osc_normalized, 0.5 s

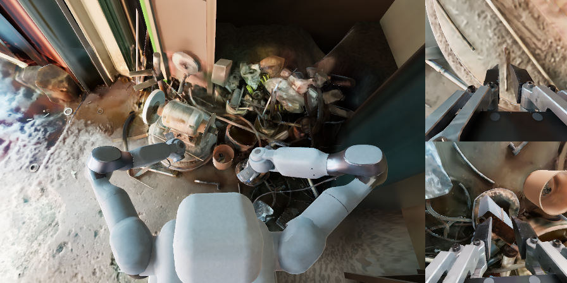R 362 -189 282, 13 3 -99, 75 65 12, 27. L 527 193 143, 29 11 -95, 37 -93 1, 15. Camera 10 18 1503, 39 -3 -92, -3 -100 2

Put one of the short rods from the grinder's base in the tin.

[0.000, 0.000, 0.000, 0.000, 0.000, 0.000, 0.47, -0.001, -0.003, -0.065, 0.000, 0.001, -0.001, 0.72]
